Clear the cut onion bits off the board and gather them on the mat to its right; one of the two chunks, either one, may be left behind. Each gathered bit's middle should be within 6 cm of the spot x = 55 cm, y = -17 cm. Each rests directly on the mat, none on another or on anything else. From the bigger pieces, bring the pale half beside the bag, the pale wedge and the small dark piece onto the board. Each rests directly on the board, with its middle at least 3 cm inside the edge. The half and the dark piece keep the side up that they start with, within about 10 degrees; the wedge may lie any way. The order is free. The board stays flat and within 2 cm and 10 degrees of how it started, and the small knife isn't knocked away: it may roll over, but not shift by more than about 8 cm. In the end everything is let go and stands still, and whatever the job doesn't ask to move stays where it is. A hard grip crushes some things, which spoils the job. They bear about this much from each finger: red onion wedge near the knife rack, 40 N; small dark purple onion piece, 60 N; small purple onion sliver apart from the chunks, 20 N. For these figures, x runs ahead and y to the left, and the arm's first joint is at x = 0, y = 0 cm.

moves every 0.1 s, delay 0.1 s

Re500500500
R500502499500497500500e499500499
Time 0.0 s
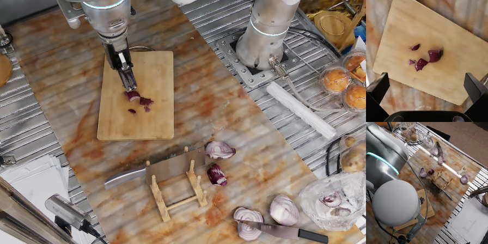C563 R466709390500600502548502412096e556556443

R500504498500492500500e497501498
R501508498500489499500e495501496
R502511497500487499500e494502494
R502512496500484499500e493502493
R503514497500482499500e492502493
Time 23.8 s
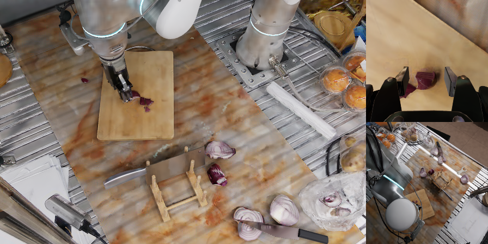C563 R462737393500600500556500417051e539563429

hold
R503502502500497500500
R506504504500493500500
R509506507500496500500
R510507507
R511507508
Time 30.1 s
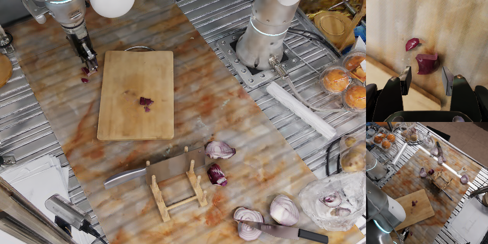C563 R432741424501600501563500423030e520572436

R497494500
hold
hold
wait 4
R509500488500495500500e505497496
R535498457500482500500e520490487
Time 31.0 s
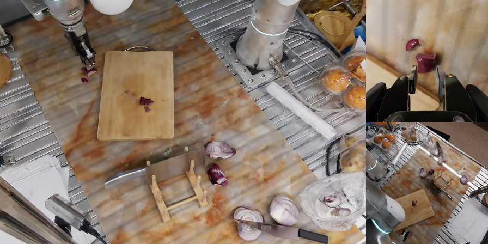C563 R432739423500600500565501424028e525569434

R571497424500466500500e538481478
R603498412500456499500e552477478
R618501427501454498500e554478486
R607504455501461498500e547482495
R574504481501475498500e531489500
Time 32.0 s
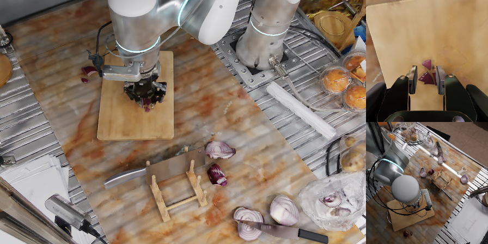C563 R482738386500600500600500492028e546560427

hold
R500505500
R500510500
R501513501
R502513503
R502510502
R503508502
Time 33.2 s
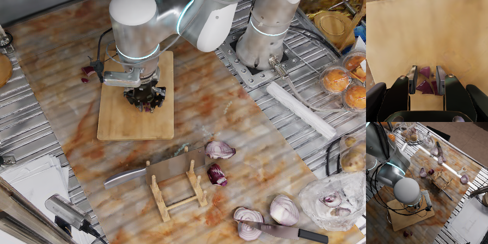C563 R481744385500600500600500492028e542563423

R502502501500500500472
R502502501500500500472
R502502501500500500472
R502501501500500500487
R502496501500500500487
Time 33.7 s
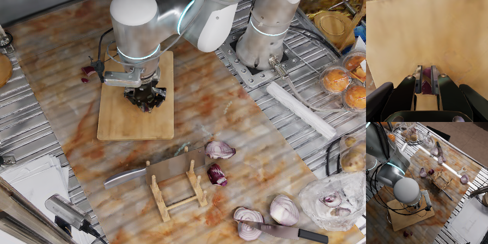C563 R481745385500600500600500492013e543562423

R502492501500500500487
R500488499
R499487498
R498486498
R498486497
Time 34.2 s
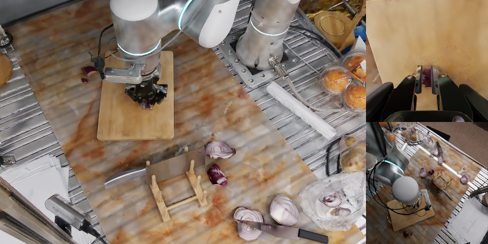C563 R483740386500600501600500492013e545561426

R497491497
R498495497
R499498498
R499499498
R499499498
R499499499
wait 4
R497500500500503500490e498501500
R488500503500510500490e494502499
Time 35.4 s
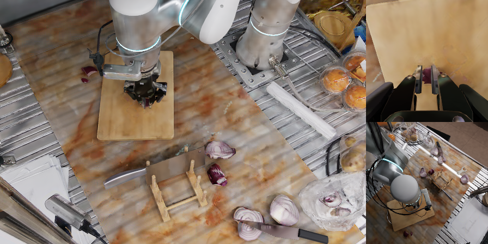C563 R482738386500600500600500491013e547560428

R477501508500518500490e488504497
R466503513500525500490e482507497
R457504518500531500490e477509498
R451504523500535500490e474511499
R448504526500538500490e472512501
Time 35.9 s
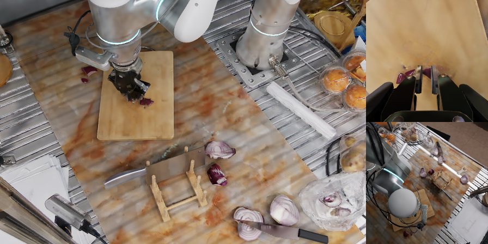C563 R465739393500600500583500444013e539563428

R447504530500538500490e471513503
R449505533500536500490e472513505
R453505533500533500490e474513507
R461505531500528500490e478511507
R471504524500521500490e483509506
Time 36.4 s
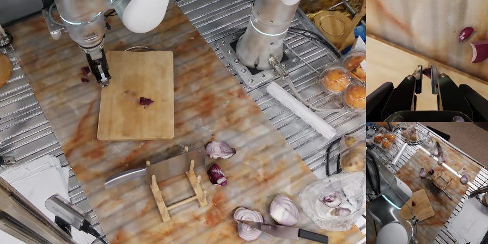C563 R442741409500600501533501406013e528568430

R483503515500512500490e490506504
R493502506500505500490e495503501
R499502501
R501502500
R501502500
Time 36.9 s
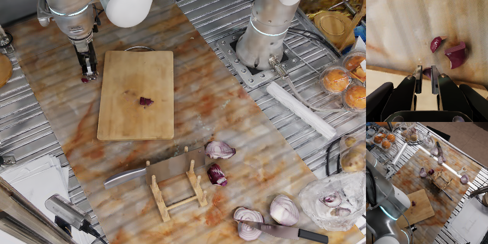C563 R438741412500600500523500403013e524570432

R501502501
hold
hold
R501504500
R501509500
R501512500
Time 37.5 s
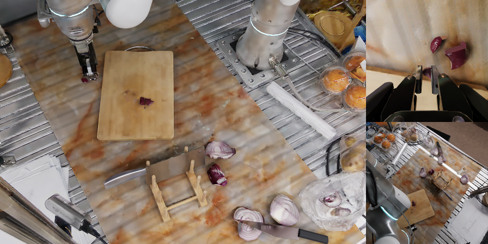C563 R438743412500600500523500403013e523571431

R502512501
R502510501
R501509501
R502508501
R502506501
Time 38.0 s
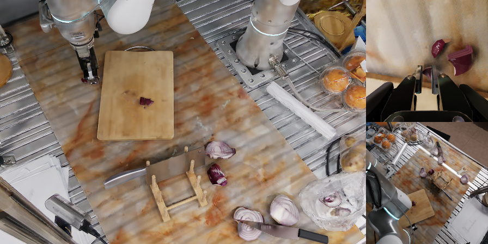C563 R438747412500600500522500403013e520573430

R501503501500500500514
R501501501500500500514
R501495501500500500514
R501490501500500500507
R500485501
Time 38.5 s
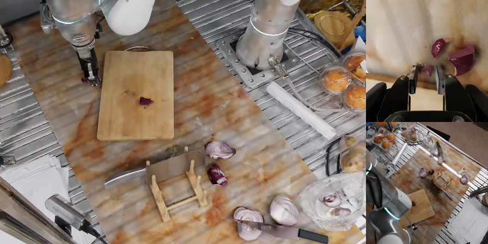C563 R438746412500600501522501403027e521572430

R499484500
R499484500500500500511
R499484500500500500511
R497488499499500501510
R497494499
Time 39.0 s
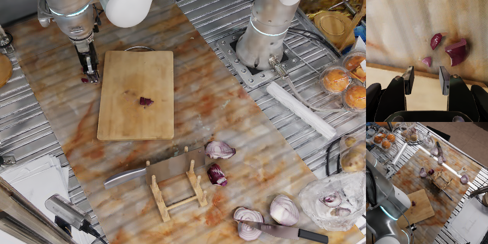C563 R438740412500600500522500403038e524570432

hold
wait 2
R503499498e503498500
R512498491500504500500e508496498
R525498481500509500500e514492495
R537498474500511500500e520490494
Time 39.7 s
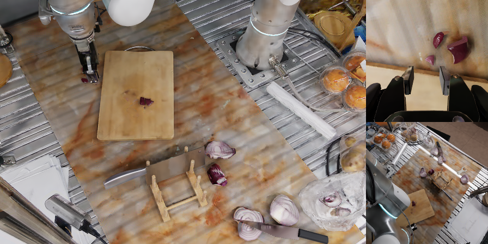C563 R442739409499600500514500401038e528568432

R546499473500512499500e524488494
R551500475501512499500e525488496
R550500480501512499500e525489498
R547501484500510499500e523490499
R538501490500509500500e518492500
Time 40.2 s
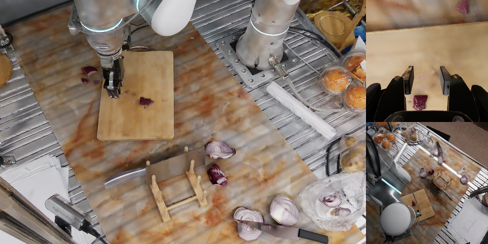C563 R463738396500600499490499401038e538563430

R524501497501505500500e512495501
R512501501e505498501
R503500501
hold
hold
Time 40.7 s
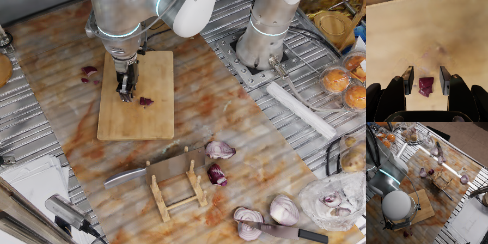C563 R469738395500600500485500401038e542561430

hold
R506502499
R511505498
R511504499
R511504500
R511504498
R510504499
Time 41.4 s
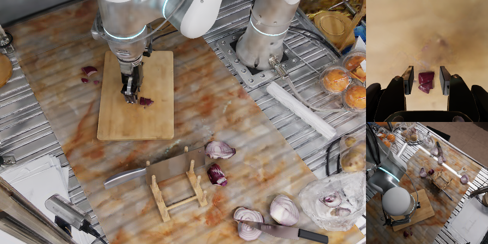C563 R473740394499600500485500401038e542561429

R509506500
R507508499
R507509500
R506509501
R503508501
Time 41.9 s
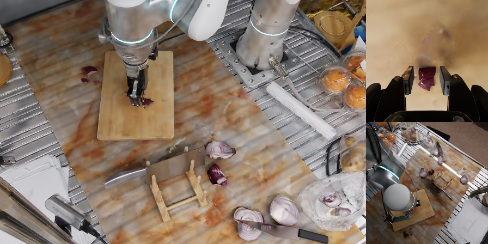C563 R476743393499600500485500401038e542562428

R501507501
R501505501
R501503501
R500502500
R501502500500500500462
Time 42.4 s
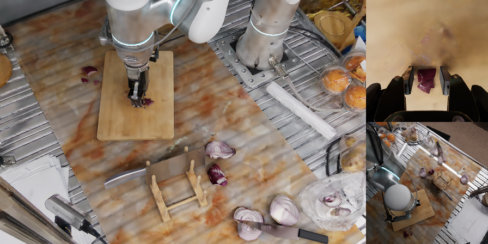C563 R476744393500600500485500401038e540563427

R501501500500500500462
R501501501500500499463
R500501501500500499479
R499496500500500500480
R499491499500500500480
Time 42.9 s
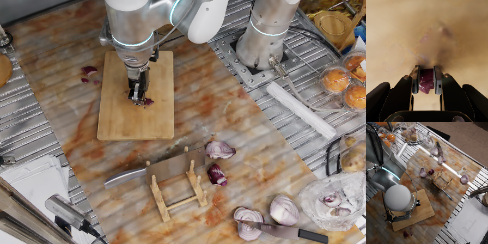C563 R477745394500600500485500401020e541562427

R499487499500500500480
R498486498
R497485497
R497486497
R497490497
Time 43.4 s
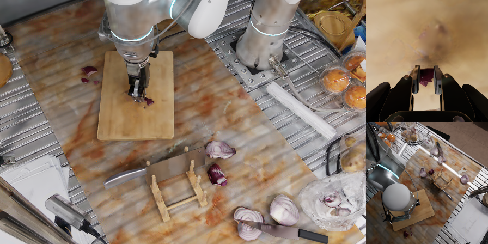C563 R477739394501600501485501401020e544560430

R498495498
R499498499
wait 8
R495500500500499500490e498501499
R482501501500495500490e491504497
R465502503500491500490e481508494
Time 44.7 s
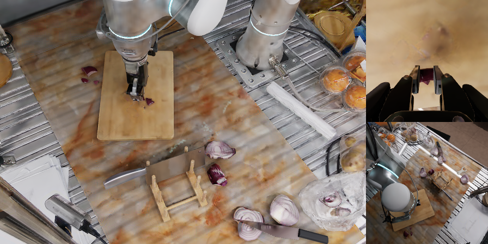C563 R474738394500600500490500401020e543561431

R450503507500488501490e472512492
R438503510499486501490e467515493
R433505516499486500490e463518495
R432505519500487501490e463520497
R438505520500489501490e467519499
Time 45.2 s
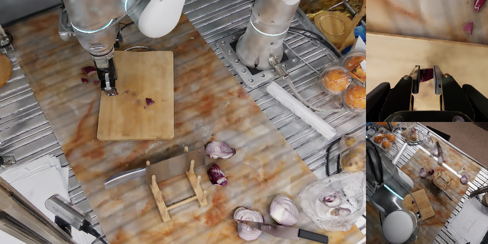C563 R448740401501600500518500402020e531567429

R452505517500491501490e473516501
R468503512500495501490e483511501
R486501505e492505500
R496501500
hold
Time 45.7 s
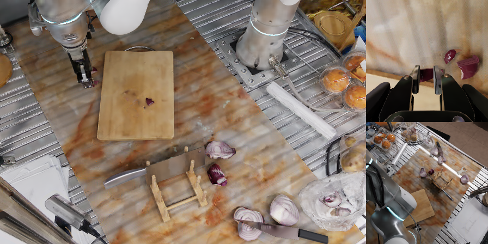C563 R434741405499600500527500404020e522572429

R501502501
R501502501
hold
R500505501
R500509501
R501511501
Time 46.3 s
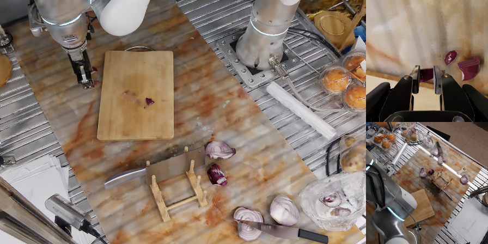C563 R434743405500600500528500404020e521572429

R501512501
R501511501
R502510501
R501507501
R501505501
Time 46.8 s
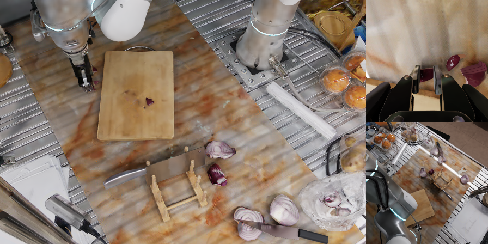C563 R434747406500600500527500404020e519574427

R501503500500500500514
R501501500500500500514
R501495500500500500514
R502490500500500500509
R500486500
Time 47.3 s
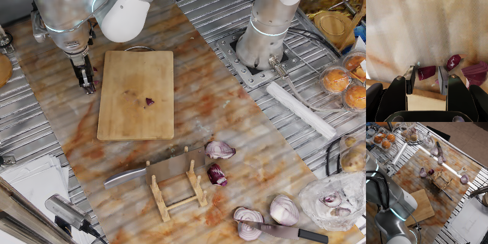C563 R435746406500600501527501404034e519574427

R499486499
R500486499500500500540
R499485499500500500540
R497489498499500501540
R497494498499500501540
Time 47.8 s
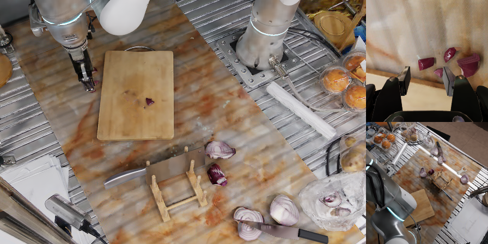C563 R435741406500600500527500404061e522572429

R499498500500500500535
R500499499500500500522
R499499499500500500510
hold
hold
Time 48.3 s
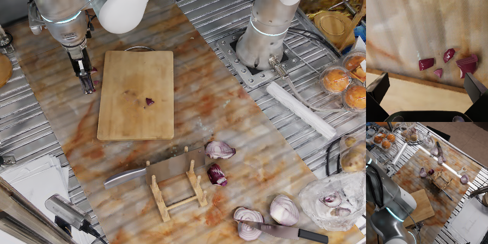C563 R435740406500600500527500404096e523571429

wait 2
R504497494e504498499
R514490478500498500500e513493496
R529479456500495501500e527486492
R547470438500492501500e539480492
R565465429500489500500e549477496
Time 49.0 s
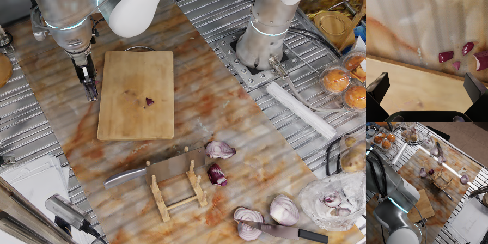C563 R444733391499600500531501405096e532567428

R580462427500488500500e555476502
R592462430500488500500e558477511
R601463440500487500500e556480522
R605467454500487500500e551483532
R603471468500487500500e543488539
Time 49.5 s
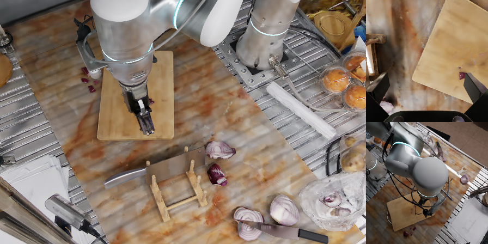C563 R484716360499600500547501412096e554558432

R597476481500488499500e533492543
R584482492500490499500e523496542
R570487497500491500500e515499537
R553491501500492500500e508500530
R530496505500495500500e502501521
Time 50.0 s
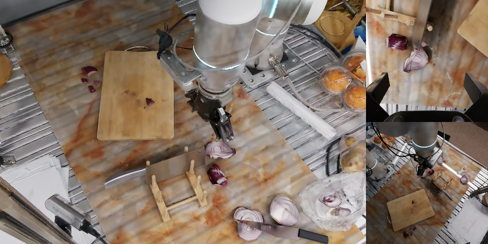C563 R528705351500600500563500422096e568554449

R509500506e500501510
R502502504
R500501502
hold
hold
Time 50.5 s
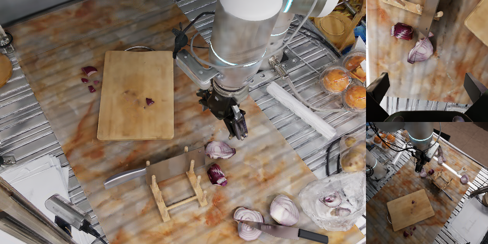C563 R531705352500600500563500423096e568555450

R505504494e498500493
R518513473500499500500e495499471
R537527449500496500500e493501442
R559541432501494500500e497506418
R577553429501493500500e508514405
R585561436501493500500e520522404
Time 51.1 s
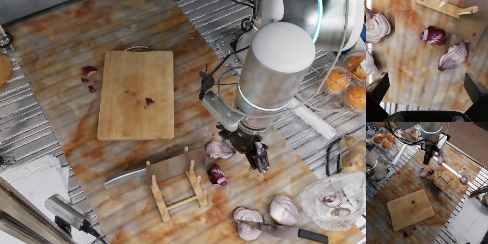C563 R552719327500600498566499425096e569557427

R583562452502494500500e529528414
R573555467502494500500e530528432
R549537481501496500500e522520458
R520516492e510510482
R504504497
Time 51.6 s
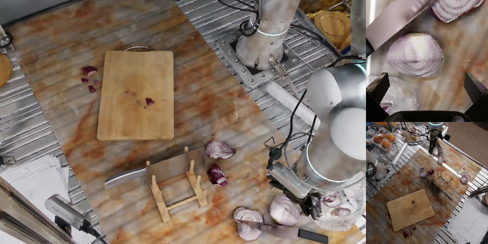C563 R580740312500600500571500430096e578566398

R499500498
hold
hold
R500505496
R501510492
R500509495
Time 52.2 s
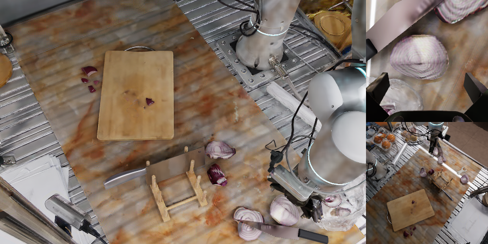C563 R581742310500600500571500430096e579567396

R500509495
R500511493
R500509495
R499510497
R500512497
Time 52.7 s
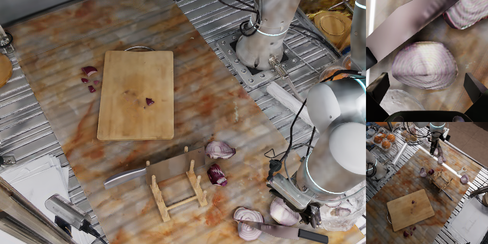C563 R581746308500600500571500430096e580570391

R499511499
R499509501
R499507499
R499506500
R499505500
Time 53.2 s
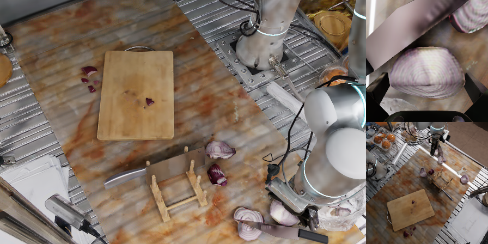C563 R581750308500600500571500430096e581573388

R500503500500500500460
R500501500500500500460
R499500500500500500460
R499501500500500500475
R500496501500500500478
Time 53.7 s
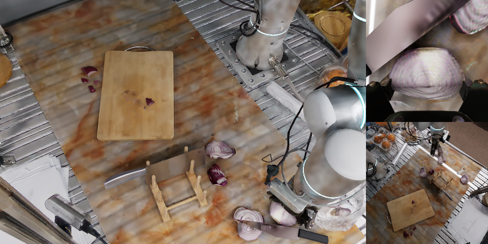C563 R581750308500600500571500430077e581573388

R500490501500500500478
R500486500500500500478
R500485499
R500486499
R500485498
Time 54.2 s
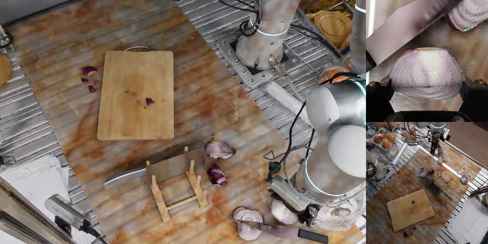C563 R581745308500600500571501430077e580570391

R500485498
R500485498
R500484497
R500484498
R501490497
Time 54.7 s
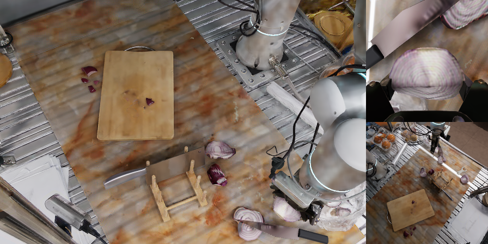C563 R580739308499600501571501430077e579568396

R501495497
hold
hold
R491493502500502500490e495496507
R465477511500507500490e483487524
R432457526499513500490e472477549
